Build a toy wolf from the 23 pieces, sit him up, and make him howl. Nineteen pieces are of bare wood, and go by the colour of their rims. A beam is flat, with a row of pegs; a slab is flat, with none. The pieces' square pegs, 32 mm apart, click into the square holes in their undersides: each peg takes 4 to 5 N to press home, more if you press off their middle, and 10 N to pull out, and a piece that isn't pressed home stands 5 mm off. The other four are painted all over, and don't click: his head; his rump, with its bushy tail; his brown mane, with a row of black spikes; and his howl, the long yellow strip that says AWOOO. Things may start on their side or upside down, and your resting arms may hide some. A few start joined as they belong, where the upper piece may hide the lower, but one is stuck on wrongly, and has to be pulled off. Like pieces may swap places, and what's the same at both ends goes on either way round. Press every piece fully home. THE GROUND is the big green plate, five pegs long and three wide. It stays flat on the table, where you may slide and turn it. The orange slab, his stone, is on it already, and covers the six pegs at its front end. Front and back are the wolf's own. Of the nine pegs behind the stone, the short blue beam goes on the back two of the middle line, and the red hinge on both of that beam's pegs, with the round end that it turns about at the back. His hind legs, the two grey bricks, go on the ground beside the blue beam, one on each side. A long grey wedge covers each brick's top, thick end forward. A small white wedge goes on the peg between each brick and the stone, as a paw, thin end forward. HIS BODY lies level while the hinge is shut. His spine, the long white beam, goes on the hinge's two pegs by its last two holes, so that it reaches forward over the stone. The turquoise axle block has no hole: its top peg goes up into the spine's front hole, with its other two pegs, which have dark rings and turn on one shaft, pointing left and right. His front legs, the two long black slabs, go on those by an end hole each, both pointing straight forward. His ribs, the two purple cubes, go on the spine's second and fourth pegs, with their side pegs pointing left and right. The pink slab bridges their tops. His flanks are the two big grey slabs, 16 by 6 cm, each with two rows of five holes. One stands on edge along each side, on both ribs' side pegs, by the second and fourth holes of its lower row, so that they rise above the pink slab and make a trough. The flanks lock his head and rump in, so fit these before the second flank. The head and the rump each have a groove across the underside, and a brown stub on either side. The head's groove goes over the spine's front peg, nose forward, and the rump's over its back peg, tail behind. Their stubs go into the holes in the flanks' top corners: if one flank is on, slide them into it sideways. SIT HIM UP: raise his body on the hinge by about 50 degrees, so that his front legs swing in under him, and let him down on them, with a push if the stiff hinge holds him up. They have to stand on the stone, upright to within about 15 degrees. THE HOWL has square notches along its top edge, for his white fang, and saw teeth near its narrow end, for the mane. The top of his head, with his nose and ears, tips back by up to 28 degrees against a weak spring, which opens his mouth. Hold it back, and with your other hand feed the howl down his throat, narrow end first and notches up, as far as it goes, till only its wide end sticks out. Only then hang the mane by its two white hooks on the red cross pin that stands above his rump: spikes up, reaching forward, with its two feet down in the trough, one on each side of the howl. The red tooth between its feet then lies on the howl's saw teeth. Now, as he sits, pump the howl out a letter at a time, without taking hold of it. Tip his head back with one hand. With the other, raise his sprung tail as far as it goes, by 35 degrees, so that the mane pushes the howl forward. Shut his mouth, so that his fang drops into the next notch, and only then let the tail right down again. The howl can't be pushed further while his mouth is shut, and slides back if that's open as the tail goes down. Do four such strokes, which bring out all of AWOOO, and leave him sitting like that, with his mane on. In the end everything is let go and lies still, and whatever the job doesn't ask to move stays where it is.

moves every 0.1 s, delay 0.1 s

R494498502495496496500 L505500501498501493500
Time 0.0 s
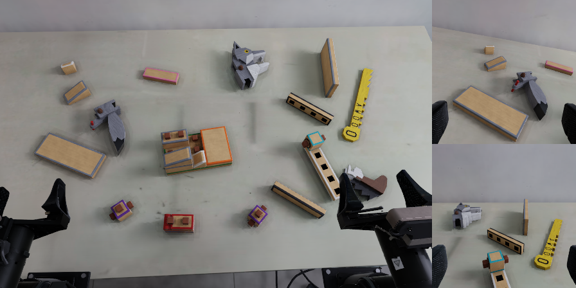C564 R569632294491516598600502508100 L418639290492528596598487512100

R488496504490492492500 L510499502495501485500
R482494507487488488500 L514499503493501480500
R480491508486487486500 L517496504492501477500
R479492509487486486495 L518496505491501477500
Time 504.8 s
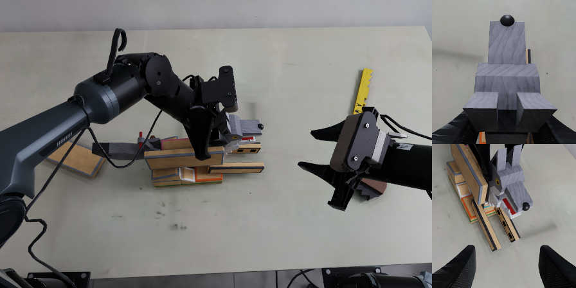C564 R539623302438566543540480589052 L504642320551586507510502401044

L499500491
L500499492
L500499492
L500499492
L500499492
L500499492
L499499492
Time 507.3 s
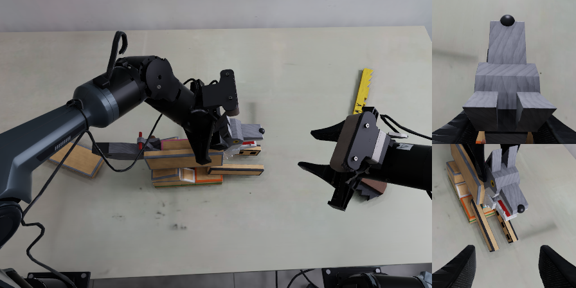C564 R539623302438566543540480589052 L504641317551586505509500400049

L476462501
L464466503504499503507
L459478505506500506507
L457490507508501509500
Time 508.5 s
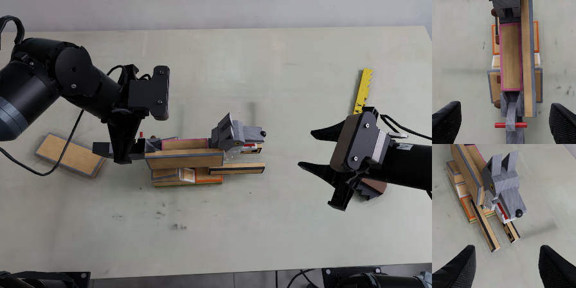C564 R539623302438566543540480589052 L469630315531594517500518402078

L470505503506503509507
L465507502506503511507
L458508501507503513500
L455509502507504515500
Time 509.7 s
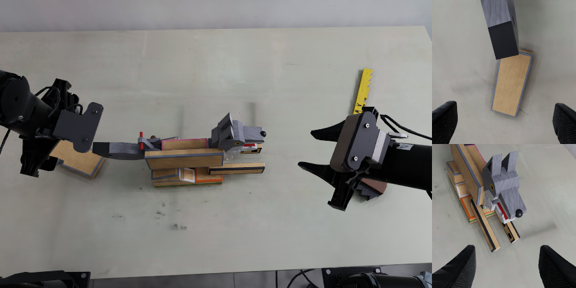C564 R539623302438566543540480589052 L429637313493597524477522405084

L463522526497505511500
L465523529496505509500
L466523531497505508500
L467526529497505507500
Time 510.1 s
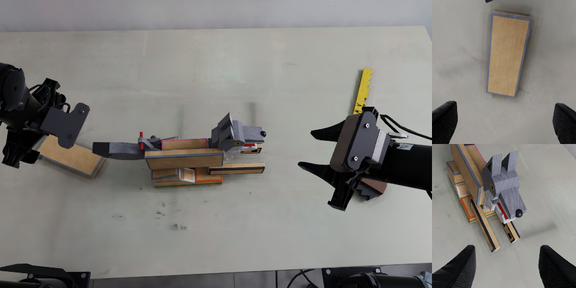C564 R539623302438566543540480589052 L417643318483597518472512405084

L467529527496505506500
L469530526496505506500
L472534523497505505500
L475537520498505504500
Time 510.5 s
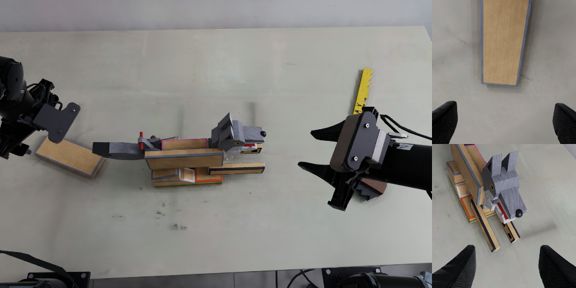C564 R539623302438566543540480589052 L406652323478597511468504405084

L479537518499504503500
L486529514500503502500
L491527510
L494527508
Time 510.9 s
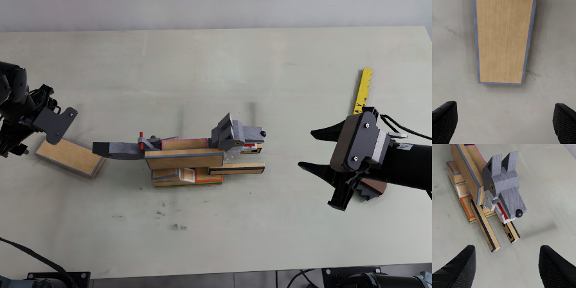C564 R539623302438566543540480589052 L400661327475596510465501406084

L496527507
L497525506
L497522506
L497519506
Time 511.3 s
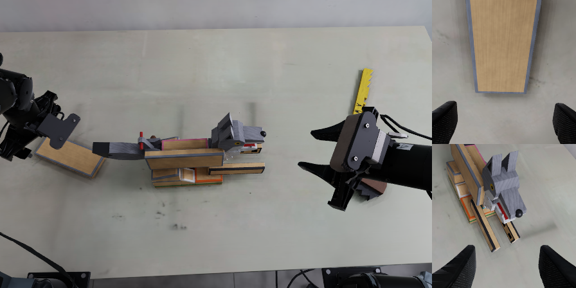C564 R539623302438566543540480589052 L400667327475596510464500407084

L497518506
L498517505
L498517505
L498517505501501499500
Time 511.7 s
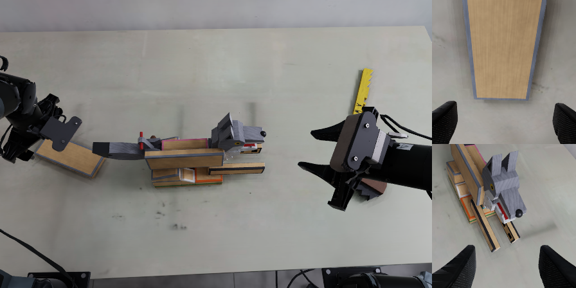C564 R539623302438566543540480589052 L399670327475596510464500407084

L498514505
L498511504
L499510504
L500509504
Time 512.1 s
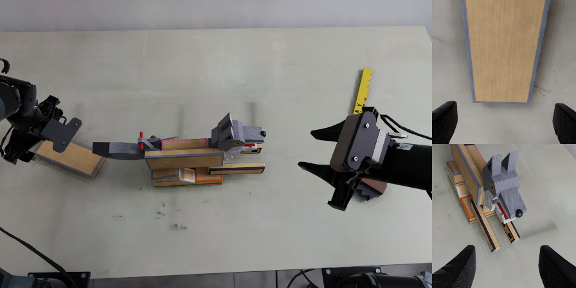C564 R539623302438566543540480589052 L399671328475596510465501407084

L500509504
L500509504
L500509504
L500509504
L500509504
L500507503
L499504502
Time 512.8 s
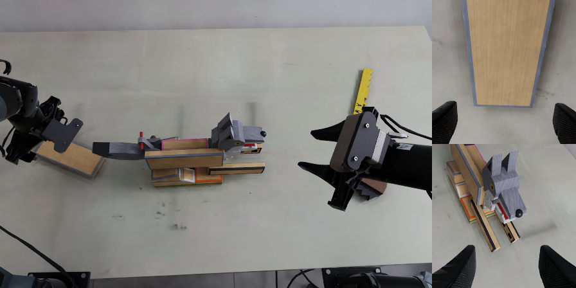C564 R539623302438566543540480589052 L399673328476596511464501407084

L499502501
hold
hold
hold
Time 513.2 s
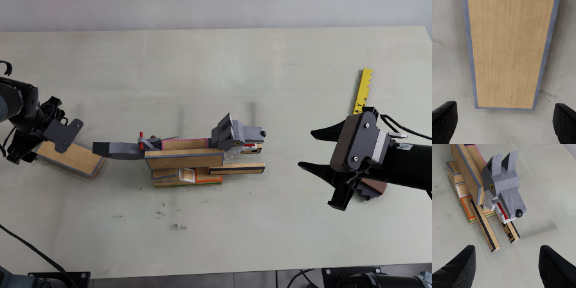C564 R539623302438566543540480589052 L399673329476596511464502407084

L498506501
L497511501
L496513501
L497509501
L498507501
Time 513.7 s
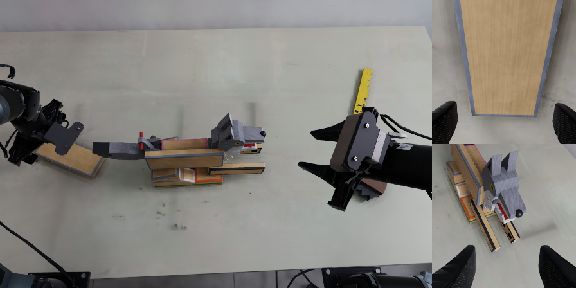C564 R539623302438566543540480589052 L398677329476596511463501407084

L498507501
L498507501
L497508501500500500500
L497508502
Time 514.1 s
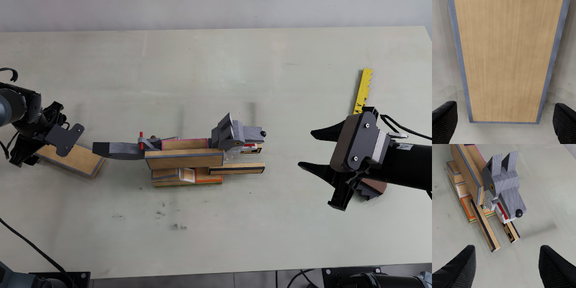C564 R539623302438566543540480589052 L397679329476596511463501407084

L498506501
L499503501
hold
L500500500500499500460
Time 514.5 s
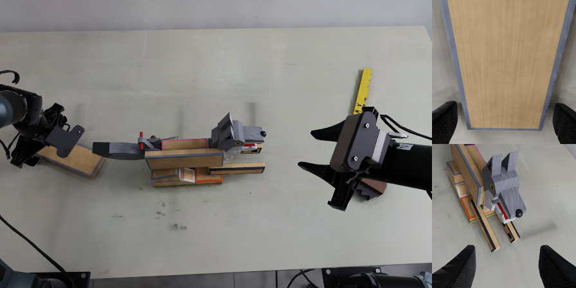C564 R539623302438566543540480589052 L397681329476596511462501407084

L500500500500499500460
L500500500500499500460
L500500500500499500460
L500500500500499500460
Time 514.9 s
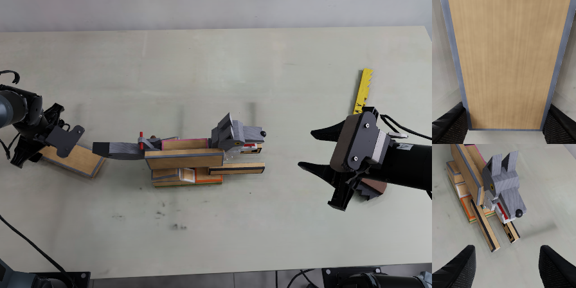C564 R539623302438566543540480589052 L397681329476596511462501407063

L500500500500499500460
hold
hold
hold
hold
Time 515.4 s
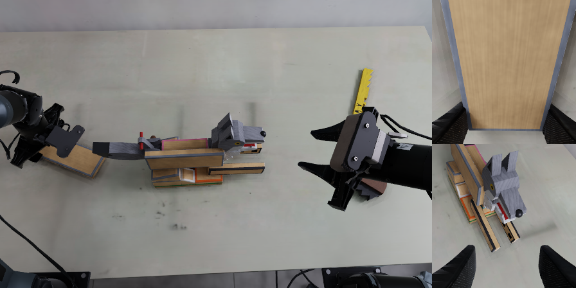C564 R539623302438566543540480589052 L397681329476596511463501407063

R503496509502502497500 L500485503501500501490
R507491517503504495500 L500470505502500501490
R510489522504505493500 L499459506503501501490
R514500529506506491496 L499450508506502502490
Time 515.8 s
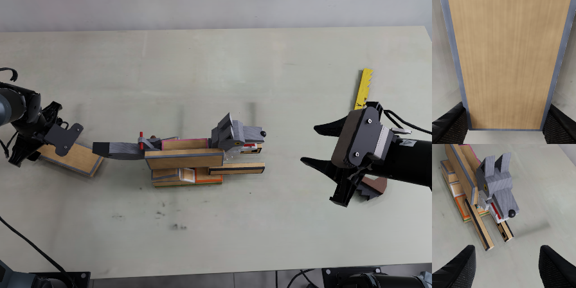C564 R541619305442567547542475587052 L396676330475596511464501407063

R517513534507507489500 L500449508507502502490
R518521535507508488500 L500451507507501502490
R519523534508507487493 L501450506507501502490
R519526531508506486493 L502449504507502502490
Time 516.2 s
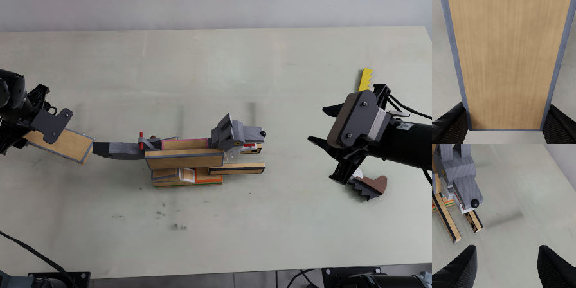C564 R547623315455569556545464581047 L395662332472594518464507407063

R518526528508505486500 L503450503507502502490
R517525527508503485493 L507450503508501501490
R516524525509503485493 L512450504509501500490
R515522523509502485500 L514451504509501500490
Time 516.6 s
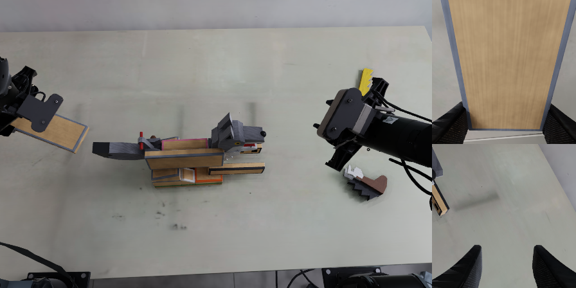C564 R552630324468569565543450575039 L395648334470592525464513408063

R514520521509501485494 L520454506510500499490
R513519520509500485494 L525456508511498497490
R512518518509500485500 L527458509511497496490
R511517516509499485495 L531460510512496495490
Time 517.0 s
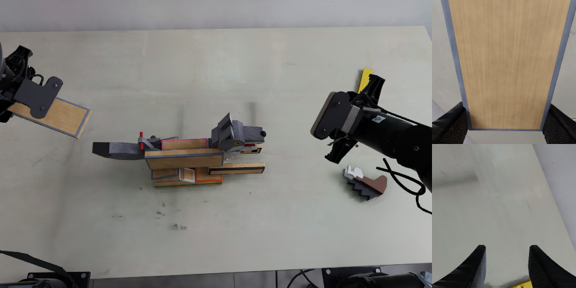C564 R556635330478567571537438569034 L400637336470590532466521409063

R509515515509499485495 L535462510512496494490
R508514514509498484500 L536465509512496493490
R506512513510498485500 L537466509512496492490
R505510512510497485500 L539468508511496491490
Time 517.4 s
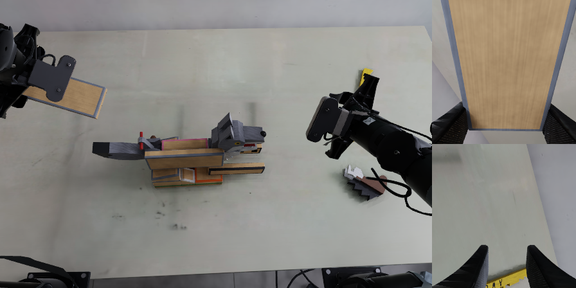C564 R559638335487562578527427562031 L411628340472587540472533410063

R503509511510497485500 L539469507511496491490
R501508509510496486500 L541470506511497490490
R499507508510495485500 L543471505510496489490
R498506507510495487500 L542472504510496489490
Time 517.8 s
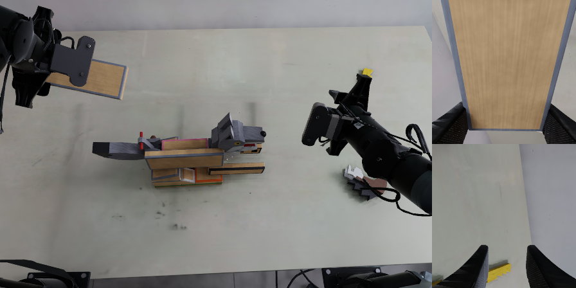C564 R561640339494554584513417554031 L423621343477585548480544413063

R496504506511494486500 L543474503509496488490
R494503505511494486500 L544476502509497488490
R492502504511494487500 L543478501508497488490
R491501502511493488500 L544480500507497487490
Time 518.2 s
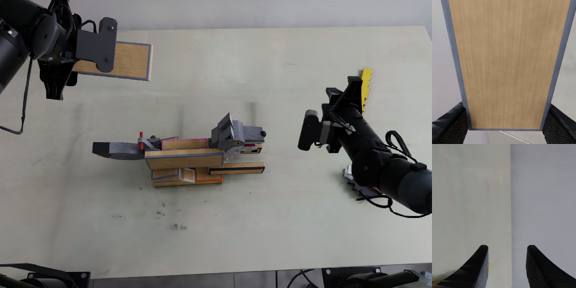C564 R560641341496545589499411545031 L436615345484582555490554416063

R489501501512492488500 L545481499506497487490
R488500500511492488500 L544482498505497487490
R485499498512491488500 L545483496505497487490
R484498496512491489500 L545484494505497486490
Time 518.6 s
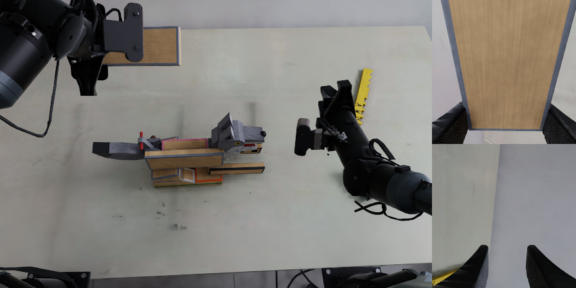C564 R558641343494534594485407533031 L450610345492580560501560420063

R483497495512491490500 L544484493504497486490
R482496494512491490500 L544484492504497486490
R480496492513490491500 L545484491503497486490
R480496491512490491500 L543484489503498486490
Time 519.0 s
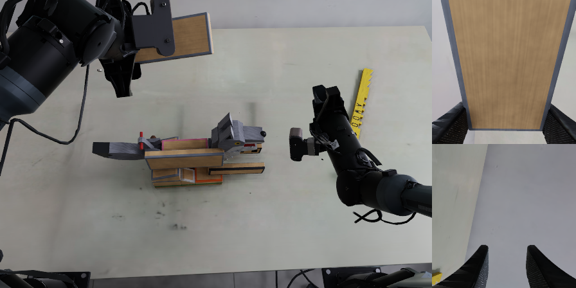C564 R554639342489523597474406519031 L464607343500578562514562423063

R481494490511489491500 L542484487503498486490
R482493489510488491500 L543484486503498486490
R484493489509488492500 L542485486502498486490
R486494489508487491500 L541485484502498485490
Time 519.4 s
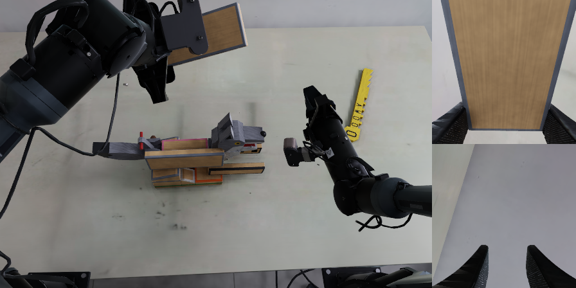C564 R548637340479513597464407505031 L478604339509577564525560424063

R488495489507486490500 L541485483502498485490
R488496488506486490500 L540485483502498485490
R488496486505486490500 L541485482502498485490
R488494484506486491500 L541485480501498484490
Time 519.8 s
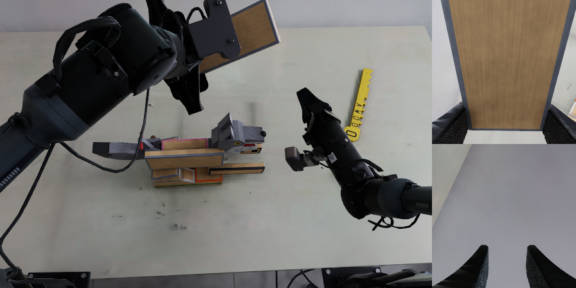C564 R545635338467509594455411493031 L490603333517575563537555425063

R489494483506486491500 L540486480501499484490
R488495481506485491500 L540492480501499485490
R488494479506485491500 L539498479501499485490
R488494480506486491500 L536502480501500486490
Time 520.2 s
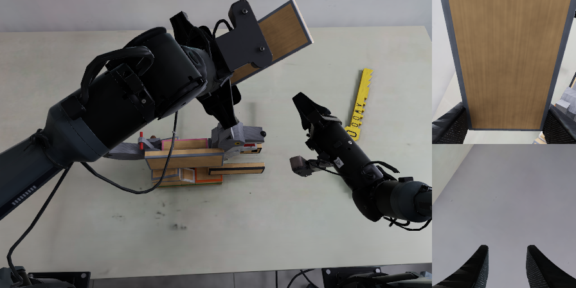C564 R542633334454508589448416481031 L503603326525574563547548426063

R487492478506486492500 L524515485501501490490
R488491477507486492500 L514526490501501493490
R488491477506486492500 L507529493501502495490
R487484474508485492500 L505511496503502495490
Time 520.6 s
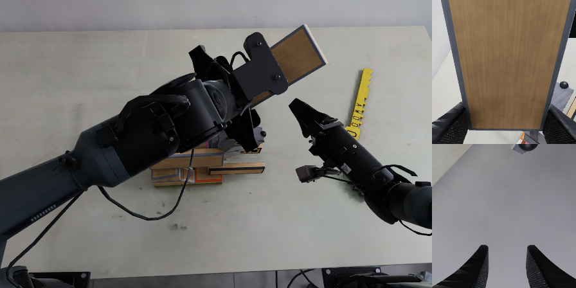C564 R539629328442507581444424467031 L509613322529573562552542426063

R485477470509483492500 L505494497504503495490
R489483477506487494500 L505483498504503495490
R490478480506490495500 L504482497504503496490
R491473482507492496500 L504483497504503496490
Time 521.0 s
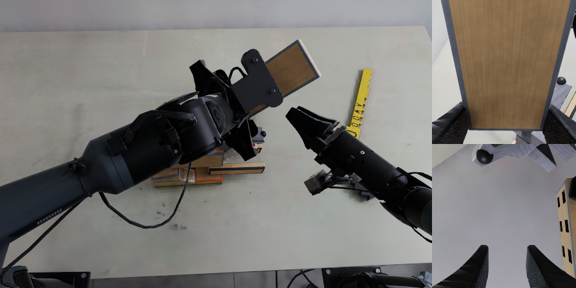C564 R535623321430505572445433451031 L509618321529573562552542426063

R492469482508492496500 L504484497503502496490
R493477485506493497500 L504484498503502496490
R492482488504495497500 L503485498503503497490
R490485491503496497500 L503485498503503497490
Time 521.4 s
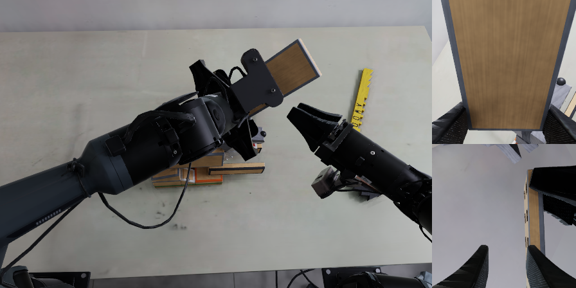C564 R533614316425502566446440441031 L509618321529573562553542426063

R490486493503497497500 L503485498503503497490
R490489493502497498500 L504485497503502497490
R491491494502497498500 L504485497503502497490
R492493495502497499500 L503485498503502496490
